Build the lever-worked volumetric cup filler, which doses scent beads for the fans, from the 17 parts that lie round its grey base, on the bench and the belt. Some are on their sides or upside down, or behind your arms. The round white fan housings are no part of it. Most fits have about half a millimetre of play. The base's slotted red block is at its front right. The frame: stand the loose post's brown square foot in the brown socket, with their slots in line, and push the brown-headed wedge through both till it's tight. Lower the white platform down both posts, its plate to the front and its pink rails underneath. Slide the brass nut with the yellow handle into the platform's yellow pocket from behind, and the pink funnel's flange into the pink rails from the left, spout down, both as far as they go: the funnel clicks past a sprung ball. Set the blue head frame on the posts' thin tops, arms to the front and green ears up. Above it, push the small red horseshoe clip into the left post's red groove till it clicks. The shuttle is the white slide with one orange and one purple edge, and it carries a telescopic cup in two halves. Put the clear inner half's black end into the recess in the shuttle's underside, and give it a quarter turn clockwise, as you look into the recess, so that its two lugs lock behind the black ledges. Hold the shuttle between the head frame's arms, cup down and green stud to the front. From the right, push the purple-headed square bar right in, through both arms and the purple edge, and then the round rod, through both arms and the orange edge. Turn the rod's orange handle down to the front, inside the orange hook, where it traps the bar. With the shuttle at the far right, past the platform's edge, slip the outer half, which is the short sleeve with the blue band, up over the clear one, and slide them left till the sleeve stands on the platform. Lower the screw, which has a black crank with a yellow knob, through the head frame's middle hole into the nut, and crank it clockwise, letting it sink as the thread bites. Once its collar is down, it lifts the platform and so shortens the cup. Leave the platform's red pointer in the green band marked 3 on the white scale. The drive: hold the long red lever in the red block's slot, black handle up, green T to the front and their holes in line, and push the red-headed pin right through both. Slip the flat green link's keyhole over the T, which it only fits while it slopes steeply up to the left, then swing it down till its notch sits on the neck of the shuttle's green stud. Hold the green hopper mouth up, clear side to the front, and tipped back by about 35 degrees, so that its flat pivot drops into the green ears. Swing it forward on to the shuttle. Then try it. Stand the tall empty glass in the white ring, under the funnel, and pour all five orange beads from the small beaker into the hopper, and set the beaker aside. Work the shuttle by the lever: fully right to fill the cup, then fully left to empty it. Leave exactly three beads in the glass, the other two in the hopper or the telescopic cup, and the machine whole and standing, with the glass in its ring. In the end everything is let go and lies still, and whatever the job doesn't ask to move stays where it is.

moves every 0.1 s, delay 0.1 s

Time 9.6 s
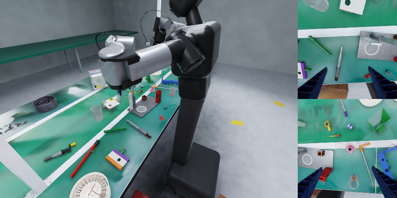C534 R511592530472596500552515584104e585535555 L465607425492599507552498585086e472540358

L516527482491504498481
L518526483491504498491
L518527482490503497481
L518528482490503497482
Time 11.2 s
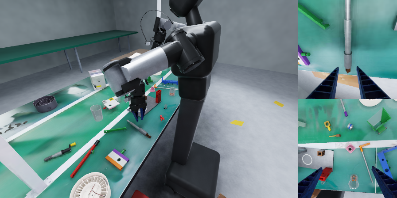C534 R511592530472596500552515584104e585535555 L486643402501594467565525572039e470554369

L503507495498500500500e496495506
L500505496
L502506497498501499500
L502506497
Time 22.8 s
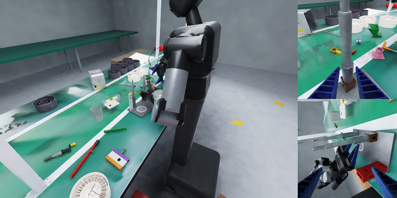C534 R509618497442538428529592525104e608574536 L491636484463526589592500538035e520592359

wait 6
R496505505500504493500 L504498491
R491510510499509487500 L507495482
R489511511499510486481 L510495478
R490512510499510486481 L510494479
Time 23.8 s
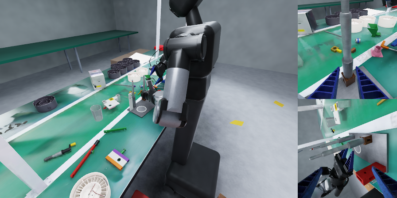C534 R507621500440544433543588520100e607573537 L493635479463525589592500538035e521590355

R490511511500510486472 L506497487
R490511511500509486481 L501499496
R490511511500509486472
R490512512500510486480
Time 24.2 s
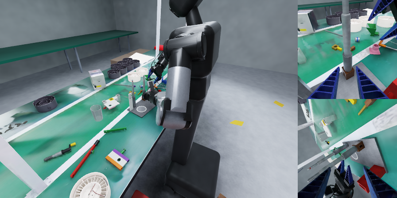C534 R502626505442556441564577510064e604570541 L495634475463526589592500538035e524588351

R490512512500510486478
R490511512499510486487
R489511512499510486494
R489512513500510485500
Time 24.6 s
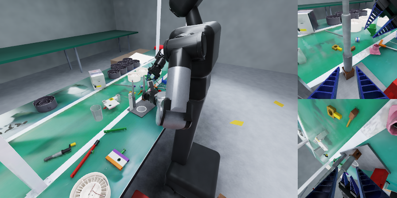C534 R498631510446567449579561496039e597567544 L495634475463525589592500538035e524588351

R490512512500509485500
R490511512500509486500e478501501
R489511512499510486500e477502499
R488511512499511486500
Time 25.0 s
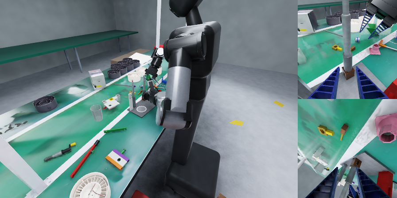C534 R494636515455578456589541483039e588566545 L495634475463525589592500538035e524588351

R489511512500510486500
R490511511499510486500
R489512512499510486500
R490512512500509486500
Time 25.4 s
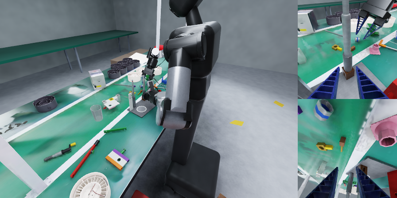C534 R489642520468586461592519465038e576566544 L495634475463526589592500538035e524588351

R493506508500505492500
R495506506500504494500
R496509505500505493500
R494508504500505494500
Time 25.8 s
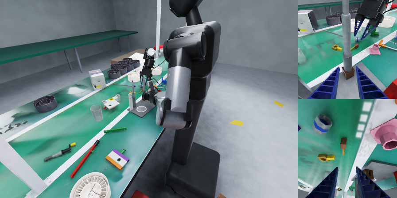C534 R487645522474589462591509459038e568566543 L495634475463526589592500538035e524588351

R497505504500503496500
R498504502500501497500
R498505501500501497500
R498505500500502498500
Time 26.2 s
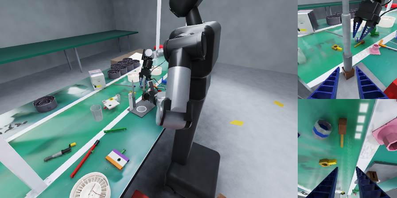C534 R485647523478590463589503455038e563566541 L495634475463526589592500538035e524588351

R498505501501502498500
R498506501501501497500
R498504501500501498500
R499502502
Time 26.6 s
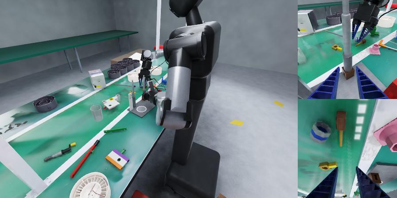C534 R485649523480591463588500453038e560566539 L495634475463526589592500538035e524588351

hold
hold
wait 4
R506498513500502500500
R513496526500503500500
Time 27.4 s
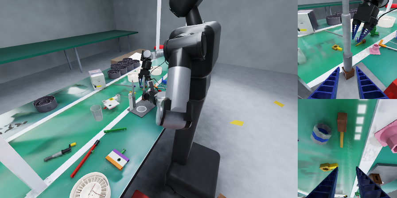C534 R485649524480591463588500452038e560566539 L495634475463526589592500538035e524588351

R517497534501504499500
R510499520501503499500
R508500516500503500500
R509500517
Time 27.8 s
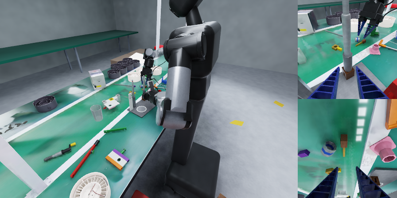C534 R489648534479591465586500449038e564564542 L495634475463526589592500538035e524588351

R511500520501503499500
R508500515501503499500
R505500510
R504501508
